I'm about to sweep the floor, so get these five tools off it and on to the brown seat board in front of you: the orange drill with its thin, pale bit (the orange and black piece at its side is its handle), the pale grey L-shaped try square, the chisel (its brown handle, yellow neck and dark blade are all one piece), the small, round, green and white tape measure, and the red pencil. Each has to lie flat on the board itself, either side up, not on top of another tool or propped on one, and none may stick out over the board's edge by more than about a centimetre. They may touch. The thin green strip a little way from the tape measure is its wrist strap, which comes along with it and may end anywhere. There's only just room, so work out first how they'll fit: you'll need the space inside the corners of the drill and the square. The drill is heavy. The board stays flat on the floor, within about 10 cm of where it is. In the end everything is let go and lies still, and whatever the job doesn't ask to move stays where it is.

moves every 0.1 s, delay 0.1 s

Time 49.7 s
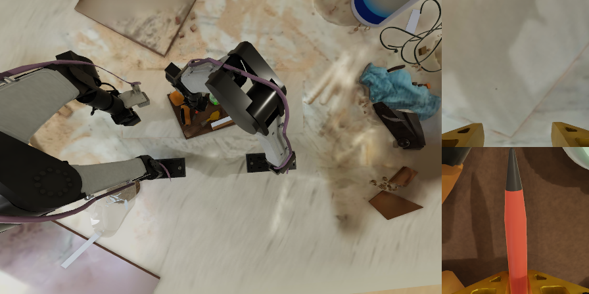C587 R479660302499600499592500461009 L417634285501600500557500418042

R504520495
R504520495497499500491
R505517494497499500491
R505515494497499500491
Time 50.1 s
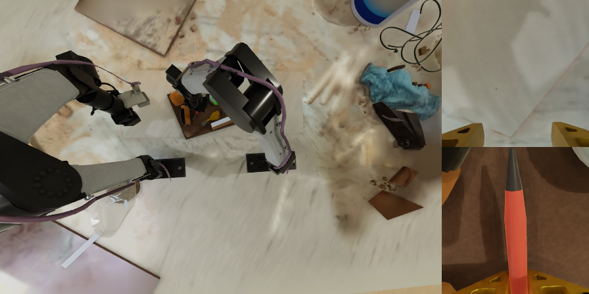C587 R478663303499600500592501461009 L417634285501600500557500418042

R506513494497499500491
R505512494497499500491
R506512493496499499491
R506511493496499499491
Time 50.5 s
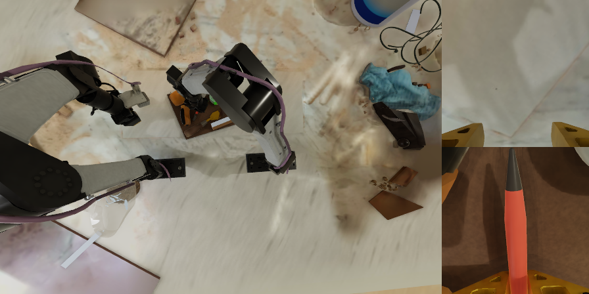C587 R478664303499600500592501461010 L417634285501600500557500418042

R505510494497499499491
R504506495
R501502498
R501501498
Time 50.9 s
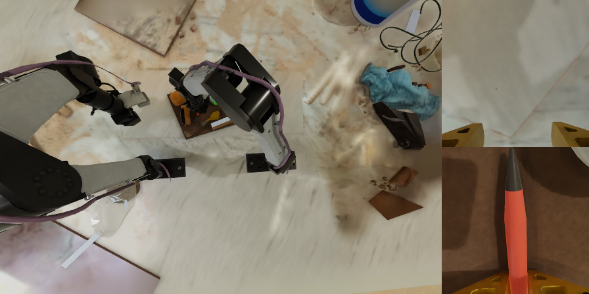C587 R479666302499600498592500461010 L417634285501600500557500418042

R501501498
R501501498
R501501498
R501501498
R501501499
R501501499
R501501499
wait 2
R501501499500500500514
R501501499500500500514
R500500500500500500512
R503500499
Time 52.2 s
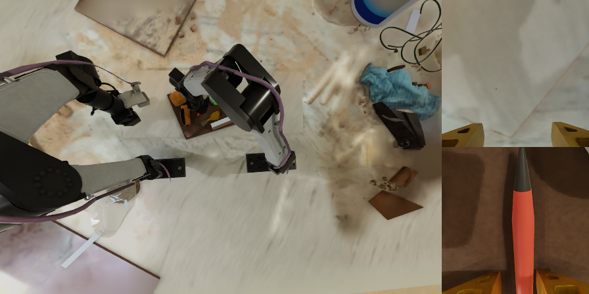C587 R479666302498600498593501462022 L417634285501600500557500418042

R503499499
R503499499
R500486501500501500500
R498473503501501501500
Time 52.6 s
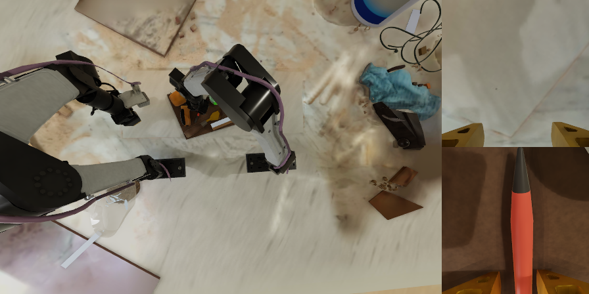C587 R479667301498600498593501462022 L417634285501600500557500418042

R501453504
R500433508504501504500
R517420511505500505500
R534418511505500505500
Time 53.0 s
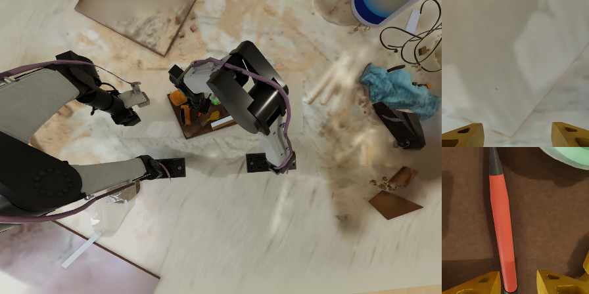C587 R482658300501600495592498462022 L417634285501600500557500418042

R561437507502500502500
R577457502500499499500
R576473500
R568479501501496500500
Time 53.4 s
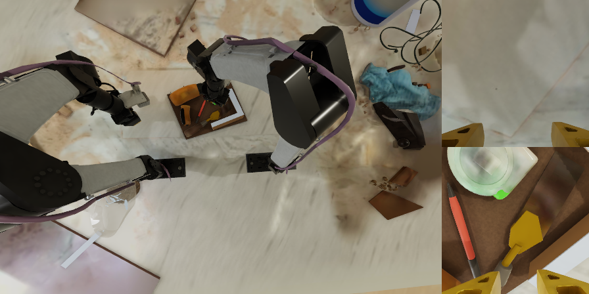C587 R503640301500600495591498458022 L417634285501600500557500418042

R544484506504495502500
R527488509506494503500
R509490510506495503500
R499491510507495503500
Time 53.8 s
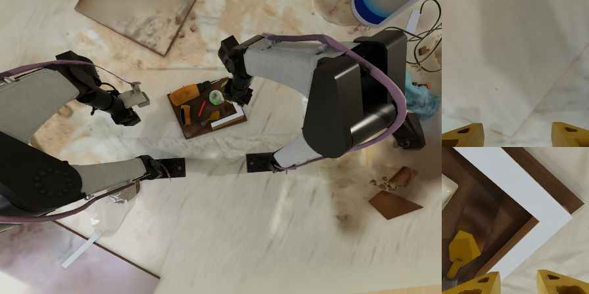C587 R521639300502600491591495458022 L417634285501600500557500418042

R494489512508497504500
R493489511508498503500
R494488511507499503500
R494488512507499503500
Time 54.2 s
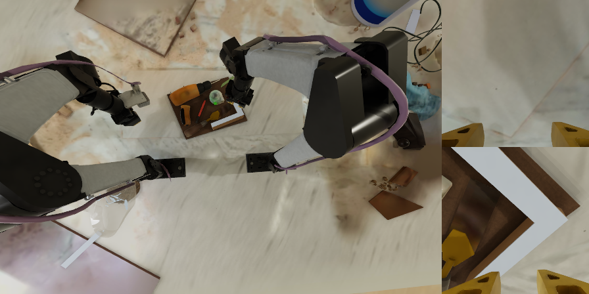C587 R521639300502600491592495461022 L417634285501600500557500418042

R495490511507499503500
R495493509505499502500
R497496506503500501500
R498499503
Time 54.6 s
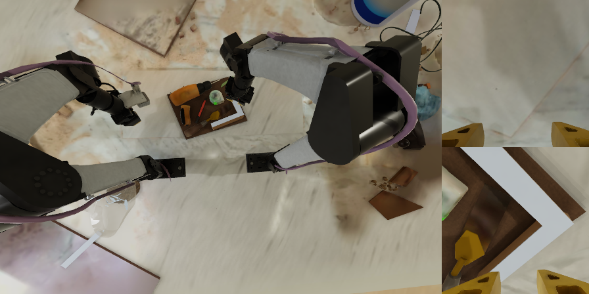C587 R520637302499600496592499461022 L417634285501600500557500418042

R498499503
R498499502
R499499502
hold
hold
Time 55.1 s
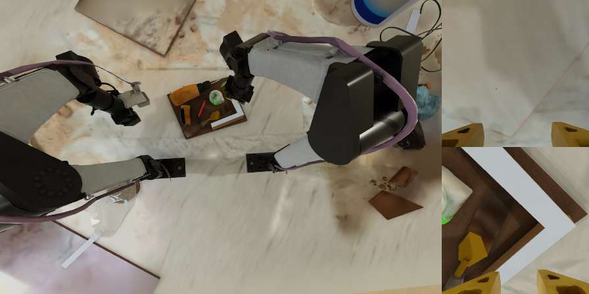C587 R520636303499600497592500461022 L417634285501600500557500418042

hold
hold
hold
hold
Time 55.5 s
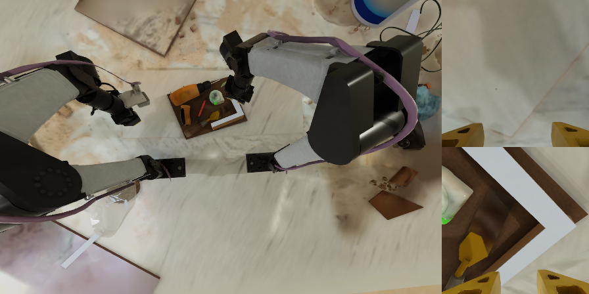C587 R520636303499600497592500461022 L417634285501600500557500418042

hold
hold
hold
hold
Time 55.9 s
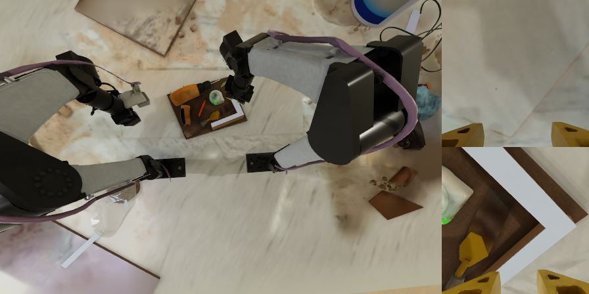C587 R520636303499600497592500461022 L417634285501600500557500418042

hold
hold
hold
hold
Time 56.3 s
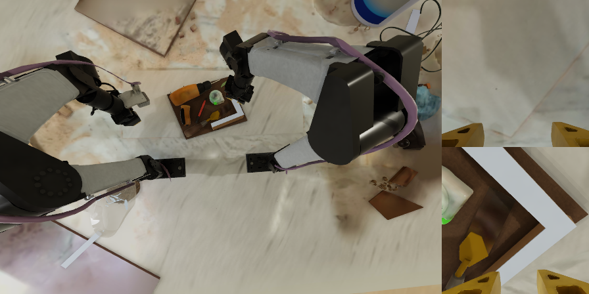C587 R520636303499600497592500461022 L417634285501600500557500418042

done
